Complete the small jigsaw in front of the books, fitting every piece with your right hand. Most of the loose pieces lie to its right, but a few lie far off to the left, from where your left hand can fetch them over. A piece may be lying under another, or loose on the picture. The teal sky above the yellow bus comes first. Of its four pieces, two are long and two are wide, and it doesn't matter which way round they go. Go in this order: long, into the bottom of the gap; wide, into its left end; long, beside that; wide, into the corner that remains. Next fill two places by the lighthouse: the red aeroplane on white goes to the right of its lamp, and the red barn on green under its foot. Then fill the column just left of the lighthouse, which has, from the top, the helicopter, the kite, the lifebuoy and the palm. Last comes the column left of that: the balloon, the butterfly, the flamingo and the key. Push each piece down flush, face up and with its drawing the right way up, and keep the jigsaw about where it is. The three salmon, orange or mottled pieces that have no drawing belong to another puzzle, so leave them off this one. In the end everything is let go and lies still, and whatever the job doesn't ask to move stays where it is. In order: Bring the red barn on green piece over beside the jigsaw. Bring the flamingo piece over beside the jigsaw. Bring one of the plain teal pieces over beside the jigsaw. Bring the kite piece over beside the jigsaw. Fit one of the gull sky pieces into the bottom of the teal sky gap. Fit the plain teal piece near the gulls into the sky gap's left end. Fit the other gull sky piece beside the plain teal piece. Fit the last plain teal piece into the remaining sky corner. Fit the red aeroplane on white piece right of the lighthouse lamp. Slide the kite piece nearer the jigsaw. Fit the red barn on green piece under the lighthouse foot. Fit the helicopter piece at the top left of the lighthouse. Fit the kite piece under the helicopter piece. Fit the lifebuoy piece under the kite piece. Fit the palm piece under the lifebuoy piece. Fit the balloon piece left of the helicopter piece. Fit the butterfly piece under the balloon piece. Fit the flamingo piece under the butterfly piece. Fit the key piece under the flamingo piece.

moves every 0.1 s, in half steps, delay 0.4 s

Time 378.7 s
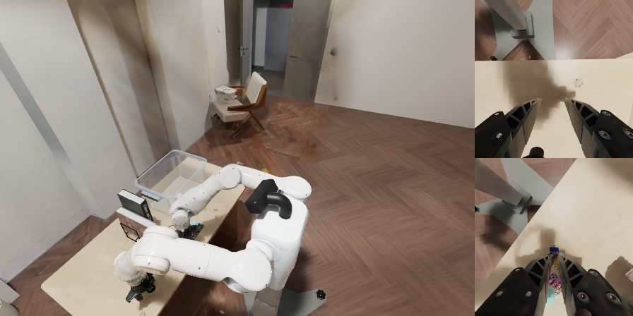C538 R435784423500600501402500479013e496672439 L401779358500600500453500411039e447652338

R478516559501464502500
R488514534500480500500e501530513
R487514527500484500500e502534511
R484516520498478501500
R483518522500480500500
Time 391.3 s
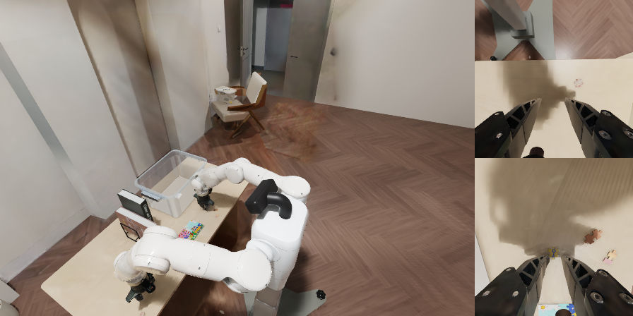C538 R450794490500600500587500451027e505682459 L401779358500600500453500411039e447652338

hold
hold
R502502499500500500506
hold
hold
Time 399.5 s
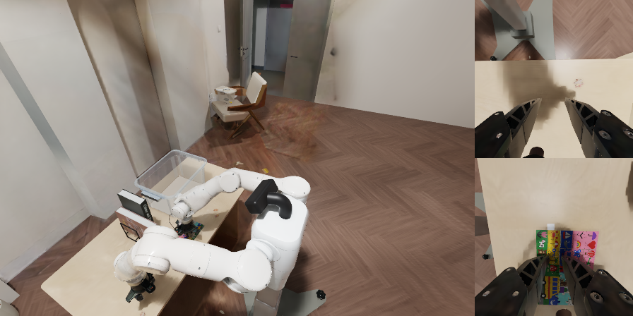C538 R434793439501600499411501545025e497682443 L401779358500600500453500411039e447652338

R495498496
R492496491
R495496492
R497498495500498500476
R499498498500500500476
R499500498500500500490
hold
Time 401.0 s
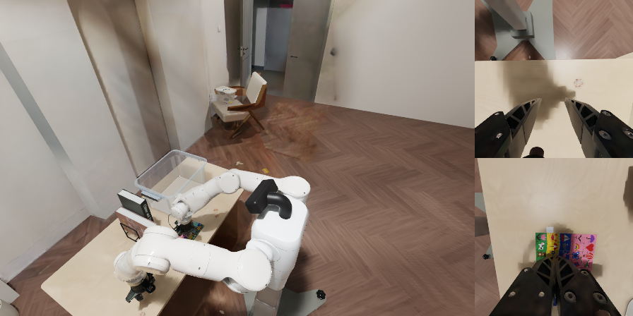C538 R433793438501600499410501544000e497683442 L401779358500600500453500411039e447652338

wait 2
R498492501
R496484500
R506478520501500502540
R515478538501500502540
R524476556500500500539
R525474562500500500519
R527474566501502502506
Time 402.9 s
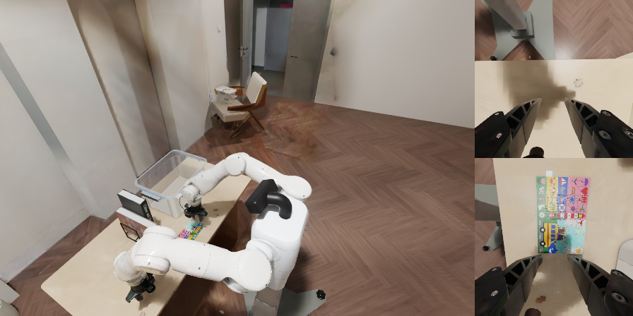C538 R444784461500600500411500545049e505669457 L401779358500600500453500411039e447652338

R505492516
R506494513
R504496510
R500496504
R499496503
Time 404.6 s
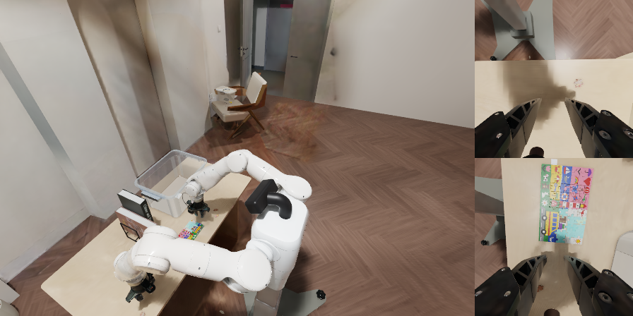C538 R446782466500600500408500540035e507667459 L401779358500600500453500411039e447652338

R493512488500464500500
R494516490498464501500
R487516491500462500500
R483518492500462500500
R476518492500464500500
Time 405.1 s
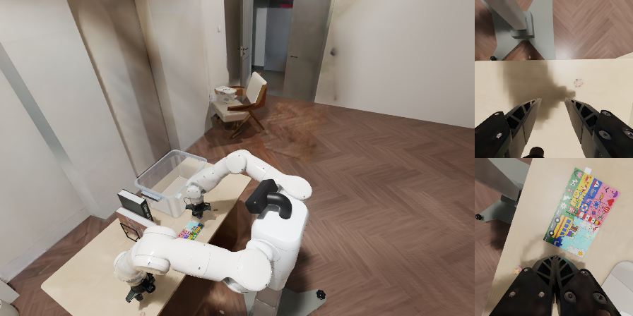C538 R447783463501600500400501502000e505666457 L401779358500600500453500411039e447652338

R473518495500464500500
R467518497501464502500
R464518499499464503500
R462518500498462501500
R462518503500464500500
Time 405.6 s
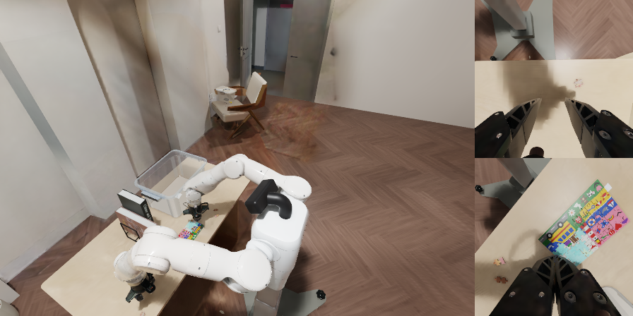C538 R443787462501600500405501468000e502672453 L401779358500600500453500411039e447652338

R462516503502466503500
R468514501503470508500
R477510501502478506500
R484508501502480506500
R481508500503480508500
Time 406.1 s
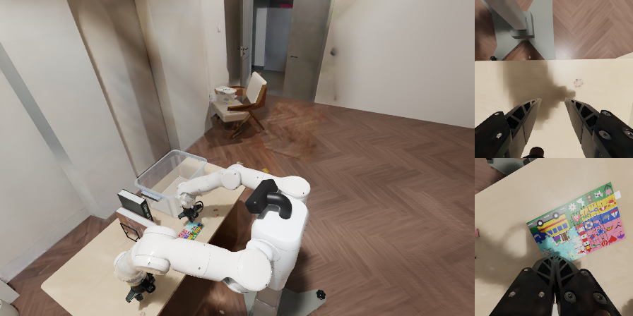C538 R434790463500600500422500437000e499683448 L401779358500600500453500411039e447652338

R487506499503480505500
R486504497502484503500
R487504499502478503500
R486506500503472505500
R490506499502478503500
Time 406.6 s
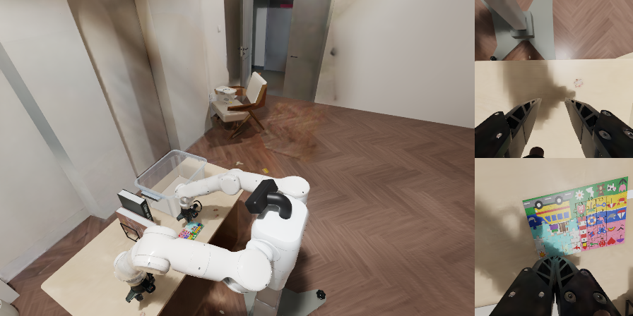C538 R429792464494600502437498422000e499688446 L401779358500600500453500411039e447652338

R496504498501490502500
R498502497
R498500497
R498500497
R498500497
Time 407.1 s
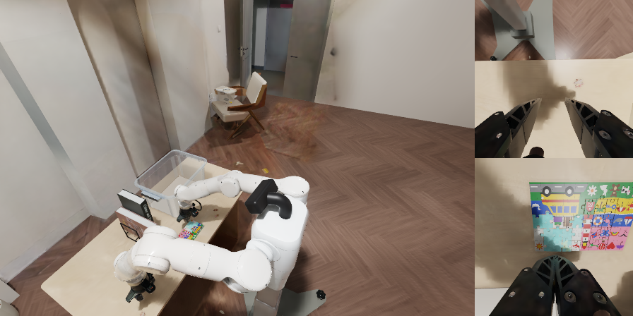C538 R426793465491599503453499412000e498689444 L401779358500600500453500411039e447652338

R498500497
R498500497
hold
hold
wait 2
R499502498
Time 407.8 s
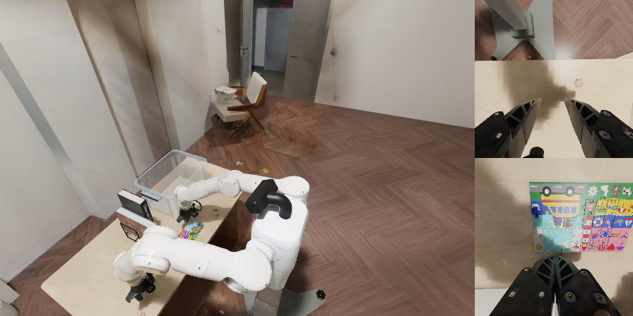C538 R426793464490599503454498411000e498689444 L401779358500600500453500411039e447652338

R499504498
R502506499
R504508500
R503508501
R501506502
R502504499
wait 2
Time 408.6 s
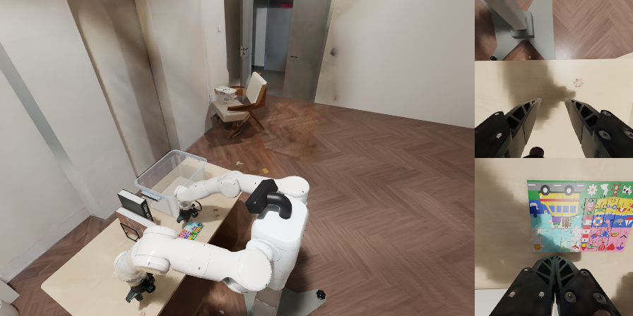C538 R425793464490599503454498411000e498690444 L401779358500600500453500411039e447652338

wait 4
R503502498499500498500
R506502498
R505500497499500498500
R505500497
hold
hold
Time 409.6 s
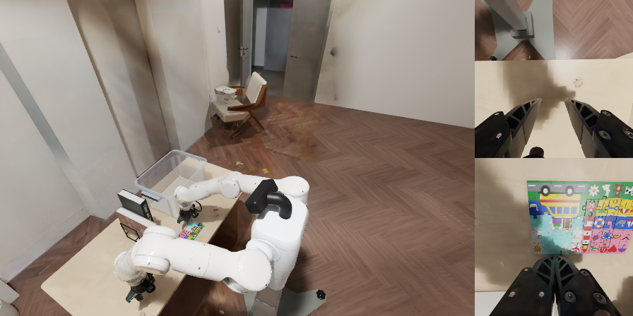C538 R426794464491600503454498411000e498691444 L401779358500600500453500411039e447652338

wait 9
R502500499
hold
Re501508502
Re503510501
Re502510499
Re501510497
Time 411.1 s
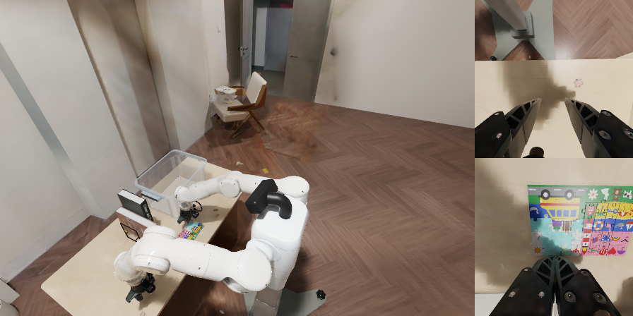C538 R427794463491600503454498411000e498690444 L401779358500600500453500411039e447652338

Re501510497
R499492503e500500500
R497484502e499490503
R491464494500500500540
R488450484500500500540
R486442478499500503539
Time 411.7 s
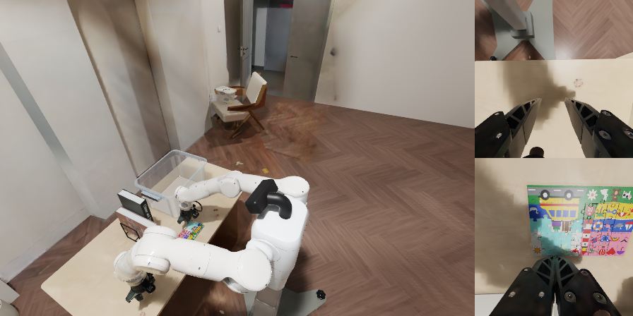C538 R427794463492600502454498411000e498689444 L401779358500600500453500411039e447652338

R487442475499498503519
R491462486501498502506
R494484494
R498498497
R496496498
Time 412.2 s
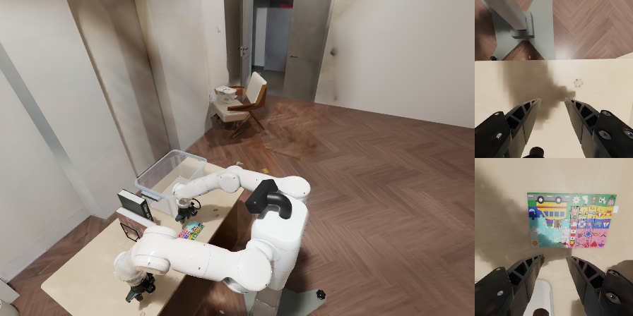C538 R426785460492600502453498412046e498682444 L401779358500600500453500411039e447652338

R496496498
R496496498
R497496499
hold
hold
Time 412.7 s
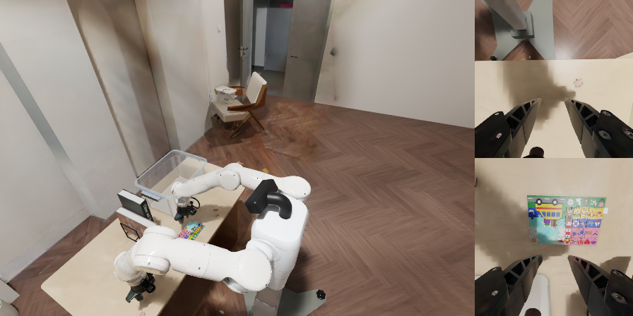C538 R425782459491600502454498411049e497678444 L401779358500600500453500411039e447652338

hold
hold
hold
hold
hold
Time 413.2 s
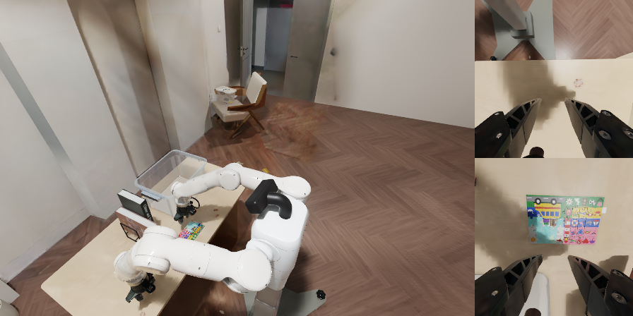C538 R425782459491600502454498411049e497678444 L401779358500600500453500411039e447652338

hold
hold
hold
hold
hold
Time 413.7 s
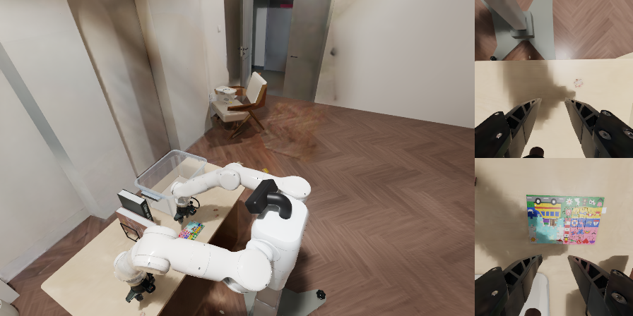C538 R425782459491600502454498411049e497678444 L401779358500600500453500411039e447652338

hold
hold
hold
hold
hold
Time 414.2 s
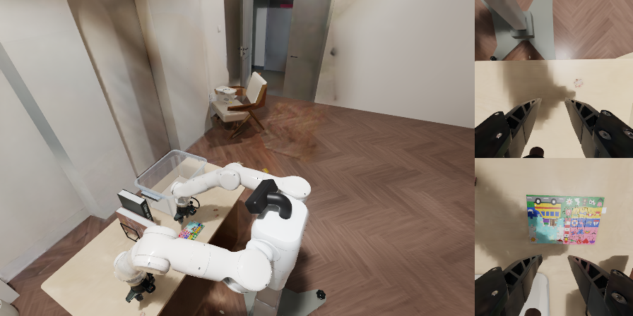C538 R425782459491600502454498411049e497678444 L401779358500600500453500411039e447652338

done
